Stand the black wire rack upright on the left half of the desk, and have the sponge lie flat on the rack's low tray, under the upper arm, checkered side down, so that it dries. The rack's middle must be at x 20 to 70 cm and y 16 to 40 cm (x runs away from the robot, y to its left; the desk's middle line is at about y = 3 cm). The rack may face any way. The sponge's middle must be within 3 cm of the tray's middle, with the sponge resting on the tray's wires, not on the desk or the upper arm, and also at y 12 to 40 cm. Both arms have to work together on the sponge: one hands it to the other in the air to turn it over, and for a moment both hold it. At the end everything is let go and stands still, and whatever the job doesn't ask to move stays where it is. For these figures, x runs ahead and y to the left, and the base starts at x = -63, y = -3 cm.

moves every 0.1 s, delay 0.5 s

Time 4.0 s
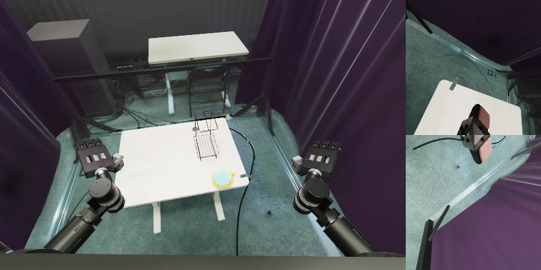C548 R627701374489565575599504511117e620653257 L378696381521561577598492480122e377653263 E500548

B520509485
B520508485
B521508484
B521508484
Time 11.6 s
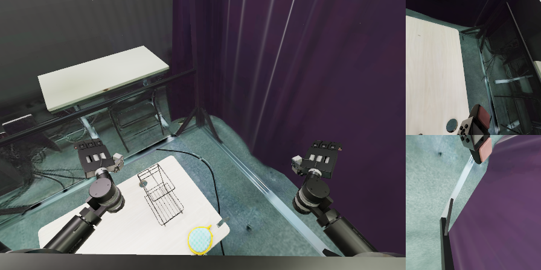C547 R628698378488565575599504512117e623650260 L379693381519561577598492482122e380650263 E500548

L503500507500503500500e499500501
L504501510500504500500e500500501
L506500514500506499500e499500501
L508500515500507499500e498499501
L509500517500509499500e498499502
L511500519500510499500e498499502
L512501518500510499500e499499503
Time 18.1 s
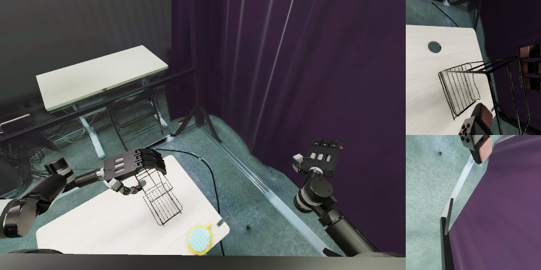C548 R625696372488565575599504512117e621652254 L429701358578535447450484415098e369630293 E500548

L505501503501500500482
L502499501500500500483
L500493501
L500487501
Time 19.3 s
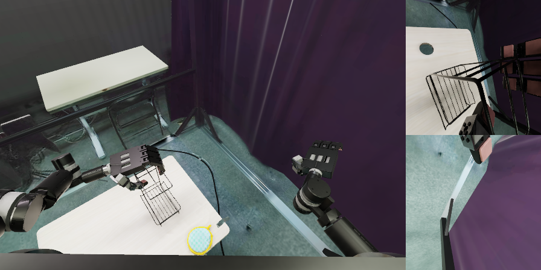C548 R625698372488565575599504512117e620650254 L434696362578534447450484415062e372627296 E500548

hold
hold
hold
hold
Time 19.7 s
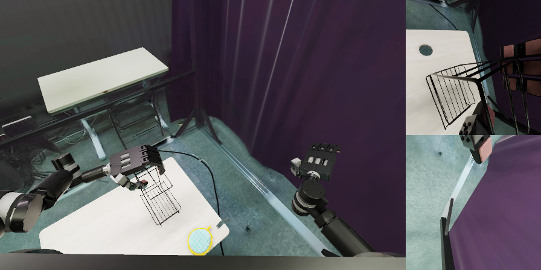C548 R626707373488565575599504512117e619655257 L435701364577534447449484415062e373632298 E500548

hold
L499500500e499500499
L497503501500498500500e498505494
L494506501500496500500e495511485
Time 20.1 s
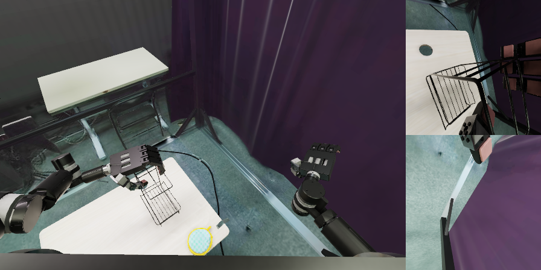C548 R626707373488565575599504512117e619655257 L435701364577534447449484415062e373633297 E500548

L491507499500495500500e492516477
L487508498500494501500e491519471
L484506496500493501500e489521465
L482503494500492500500e488521460
L479501492500491500500e487519458
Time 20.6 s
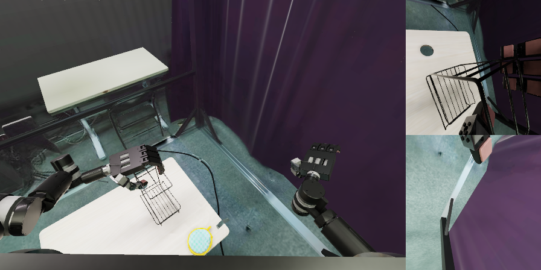C548 R626707373488565575599504512117e619655257 L433703365579534449452484414062e371636293 E500548

L478497490500491500500e487517455
L478493487500491500500e488514455
L479490486500492500500e488511455
L481488485500493500500e488507460
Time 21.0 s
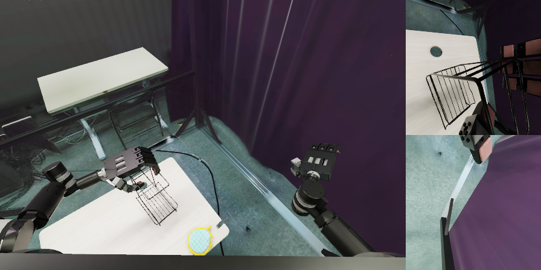C548 R626707373488565575599504512117e619655257 L427705364584535458462483409062e367644279 E500548

L484486485500494500500e490505463
L487487486501496500500e492502470
L491490490501497500500e494501478
L495494494e497500487
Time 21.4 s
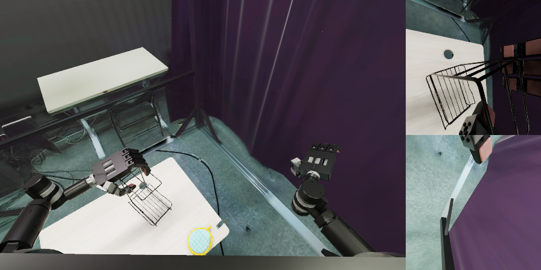C549 R626707374488565575599504512117e619655257 L417701360589534470475483405062e361650261 E500548

L499498497e499500495
hold
hold
hold
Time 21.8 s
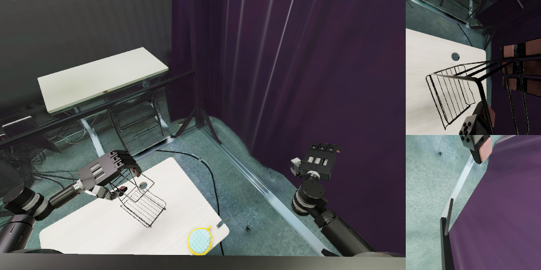C549 R626707374488565575599504512117e619655257 L411696354591534477482484403062e357652249 E500548

hold
L492503496499498499500e498499494
L470511484498493498500e492498478
L442520469498486496500e486495460
L418524456498481496500e481491448
L402522447498478498500e479485442
L395515442499477501500e478479443
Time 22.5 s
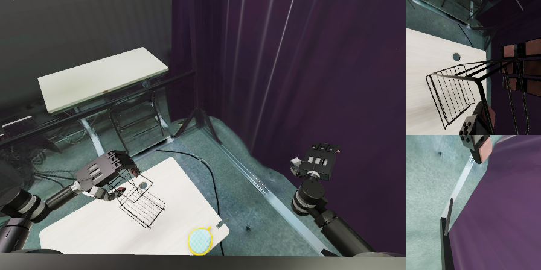C549 R626707373488565575599504512117e619655257 L410696353592534478483484403062e355651243 E500548

L400508443499478503500e480477449
L419501453499483504500e485479461
L451499471500490503500e490486478
L482499489500496501500e496494492
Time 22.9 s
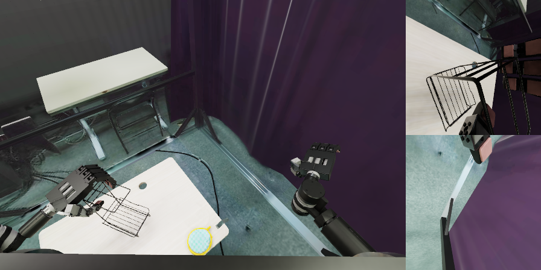C549 R626707374488565575599504512117e619655257 L375704337596529504510483402062e349648225 E500548

L498500498
hold
hold
hold
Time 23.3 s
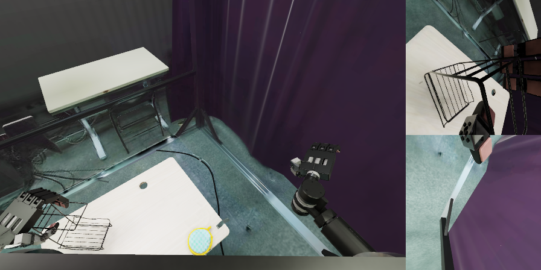C549 R626707374488565575599504512117e619655257 L340706318590534528535484408062e342641209 E500548

hold
hold
hold
hold
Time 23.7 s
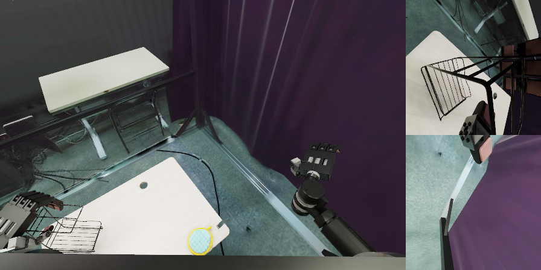C549 R626707374488565575599504512117e619655257 L340706318590534529536484408062e341640208 E500548

L500505500
L500511500
L500513501
L500512501
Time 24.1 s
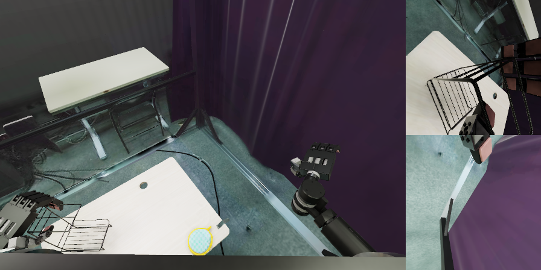C549 R626707374488565575599504512117e619655257 L340706317590534529536484408062e341640208 E500548

L500508501
L500505501
L500503498500500500525
L500501494500500500525
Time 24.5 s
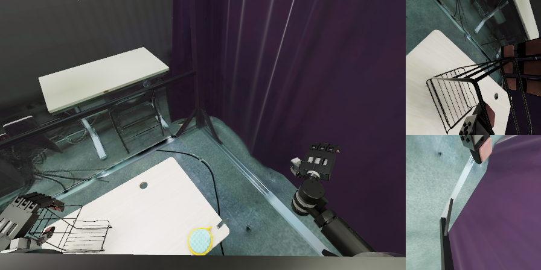C549 R626707374488565575599504512117e619655257 L340710317589534529536484408062e342641211 E500548

L500499490500500500528
L500499487500500500522
L500499486500500500506
L500499489
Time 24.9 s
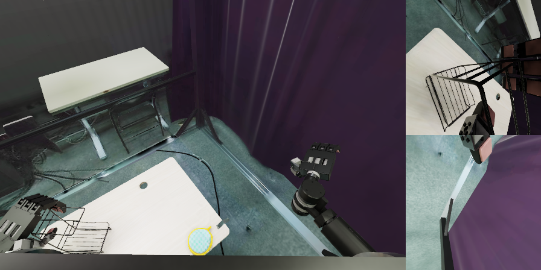C549 R626707374488565575599504512117e619655257 L340713317590534529536484408081e342642213 E500548

L500494493500500500507
L500489495500500500508
L500488494
L500488494
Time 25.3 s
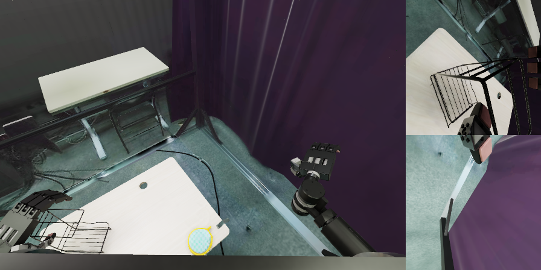C549 R626707374488565575599504512117e619655257 L340712312590534529536484408110e342641210 E500548

L500488494
L500487495
L500487497
L500487498
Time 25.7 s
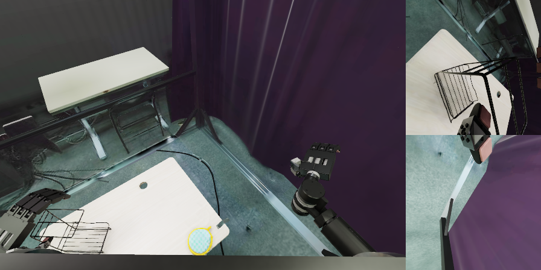C549 R626707374488565575599504512117e619655257 L340708309590534529536484408117e342639205 E500548

L500486498
L500486498
L500487498
L500488498
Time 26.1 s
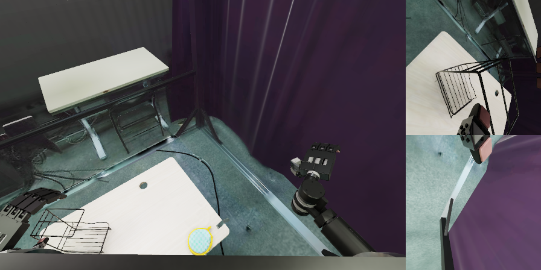C549 R626707374488565575599504512117e619655257 L340703308590534529536484408117e341636199 E500548

L500493498
L500498499
hold
hold
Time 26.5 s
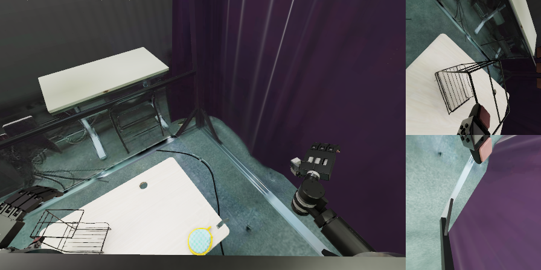C549 R626707374488565575599504512117e619655257 L340697307590534529536484408117e341633195 E500548

R498501500e499500499
R493505499498498500500e497500498
R487510499496495500500e496501496
R481516499495492500500e494502494
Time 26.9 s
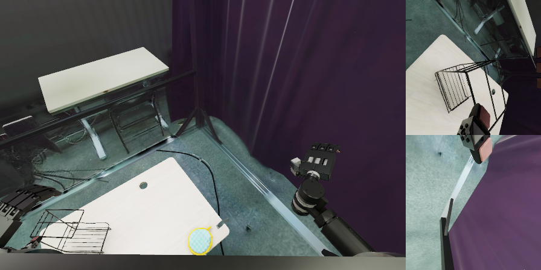C549 R626707374488565575599504512117e619655257 L340695307590534529536484408117e340631194 E500548

R475521497494490500500e492502493
R470525495493489501500e490502492
R464528493492487501500e488502491
R459531489491485501500e486502489
R454533485491484502500e485502488
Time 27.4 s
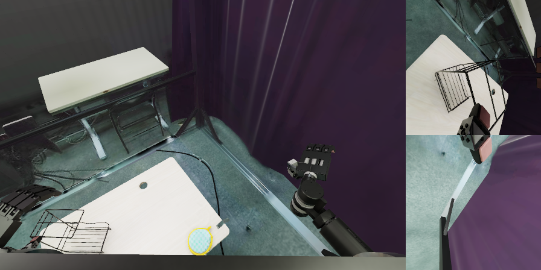C549 R620711373483569570598505520117e617655255 L340695307590534529536484408117e340631194 E500548

R449534482491483503500e484502487
R445533478492481503500e483501486
R441532473492481504500e483501485
R438531468492480505500e482500485
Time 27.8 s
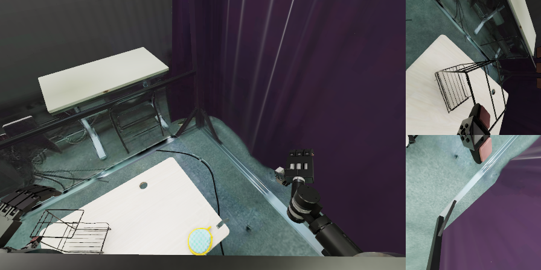C549 R604724371468577556592509539117e612656251 L340695307590534529536484408117e340631194 E500548

R436527465494480507500e483500484
R436523461495481507500e483499484
R435518459496481507500e482498484
R435512457497481508500e482498484
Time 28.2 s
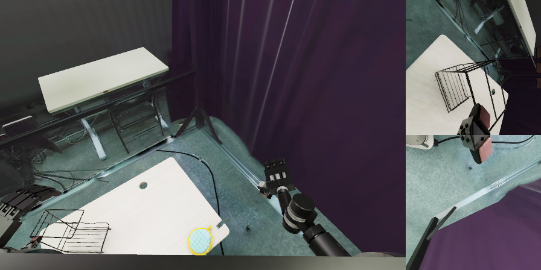C549 R579739361451581534576520562117e605657245 L340695307590534529536484408117e340631194 E500548

R438507455498482509500e484497484
R440503454499484511500e485497485
R444498456499485511500e485496487
R448494458500486510500e486496488
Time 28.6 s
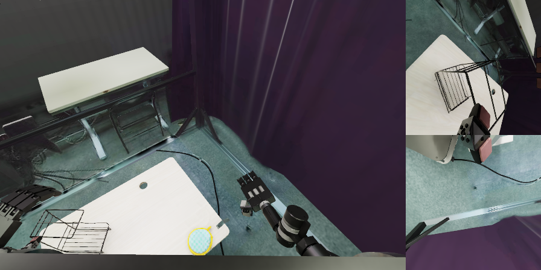C549 R550749345436576509550532580117e597657239 L340695307590534529536484408117e340631194 E500548

R453491461501488510500e487496488
R458489464500490510500e488496489
R465488468501492508500e490496490
R471488473502493508500e491496492
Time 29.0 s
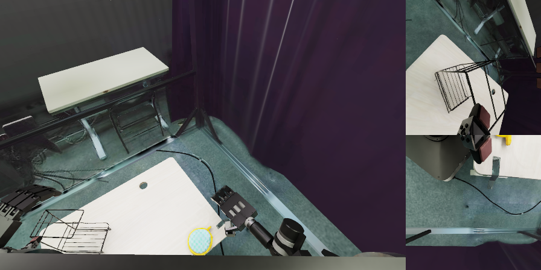C549 R523750326425565489521539590117e590656233 L340695307590534529536484408117e340631194 E500548

R477490479501495507500e493497495
R485492486500497504500e495498496
R492495492501498502500e497499497
R497498497e499499499
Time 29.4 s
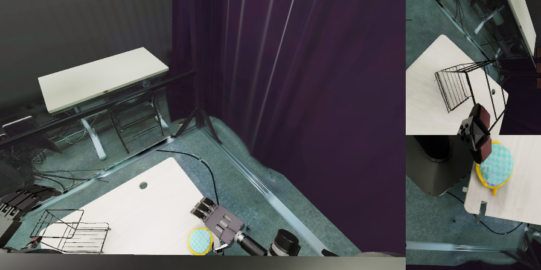C549 R504745310419555478500538593117e585654228 L340695307590534529536484408117e340631194 E500548

hold
hold
hold
hold
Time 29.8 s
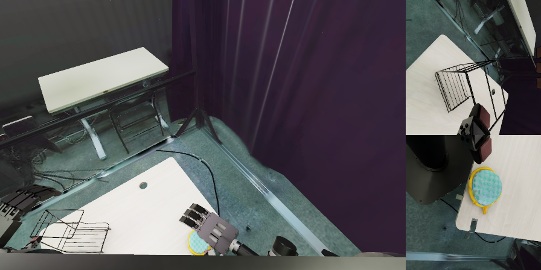C549 R496742304417550474492536593117e583653226 L340695307590534529536484408117e340631194 E500548

R500505500501500502500
R500511500502500504500
R500508501
R500508502501500502500
R500512501503500504500
R501508501501500503500
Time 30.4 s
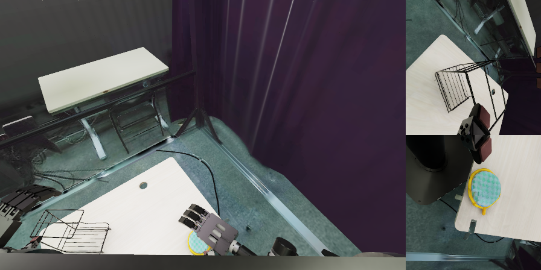C549 R496743303416549474491534594117e582653228 L340695307590534529536484408117e340631194 E500548

R501507502501500502500
R500511501503500503500
R501508504e500511510 Le497505492
R500511500502500502500 L500503499
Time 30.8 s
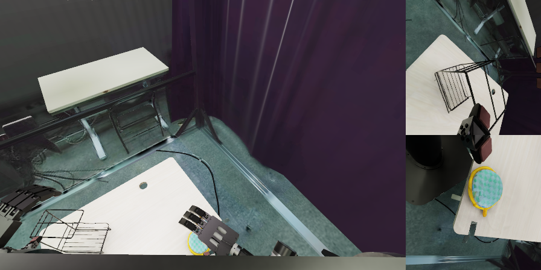C549 R496748303414545476490530595117e582653239 L340695307590534529536484408117e340631193 E500548

R500511500503500504500
R501513500502500503500 L500503499
R501511500501500502500 L500503499
R500509500501500502500 L500502499
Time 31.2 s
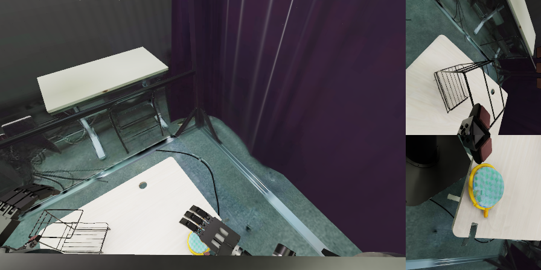C549 R496750304413543477489528595117e582653251 L340694307589534529536484408117e339631192 E500548

R500509500502500502500 L500502499
R500508500
R501508500501500502500
R500506500502499502500e505517493
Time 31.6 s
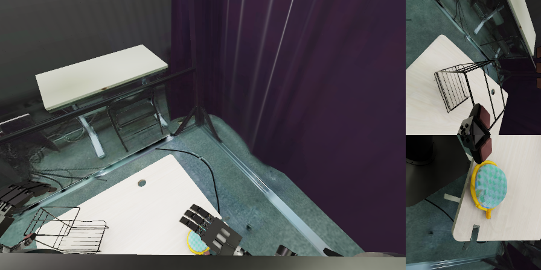C548 R499746303411540479488525596117e585652251 L342686306589534529536484408117e341626188 E500548

R501508500e505515492 L501502499
R501506500501500501500 L500501500
R500505501
R500505500501500501500
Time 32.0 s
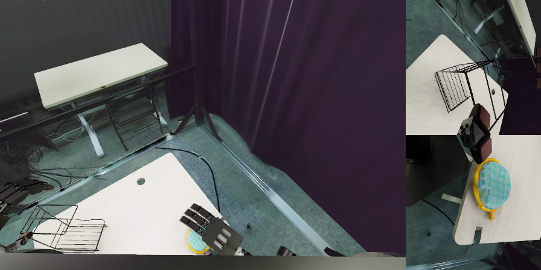C548 R498742301410537479487522597117e584651248 L341679303589534530536484408117e339622182 E500548

R499503500
R500505500500500501500 L500502499
R500503500
R501504500501500501500
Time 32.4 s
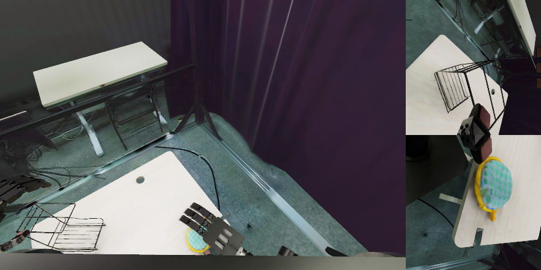C548 R497740303409537479485520597117e585651250 L340675303589534530537484409117e338619181 E500548

R500503501
R500504500
R499502500501500501500
R500503500
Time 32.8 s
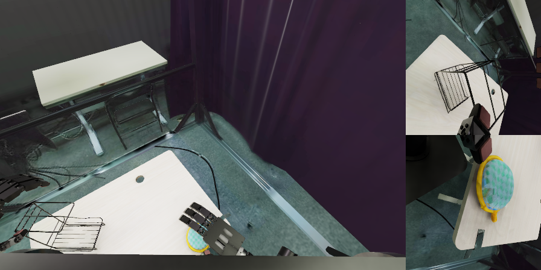C548 R498740306409535480486520597117e584651252 L341674308589534529536484408117e337619185 E500548

R500504500
R499503500501500501500
R500503500
R501504500
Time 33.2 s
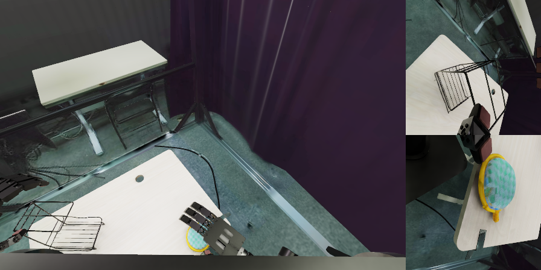C548 R498738305408534480486518597117e584650252 L341671306589534530536484408117e337616183 E500548

R500503500500499501500
R499502500
R500502500
hold
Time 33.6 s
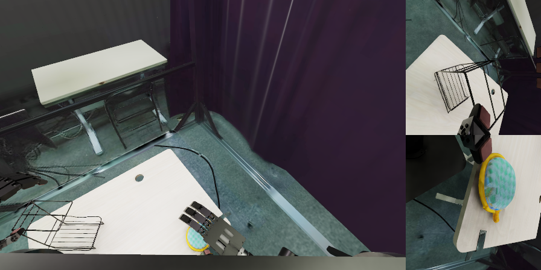C548 R495739303408534482487517598117e581652249 L339671306590534528535484408117e332617183 E500548

hold
hold
R501502501499500498500
R501504501497500496500
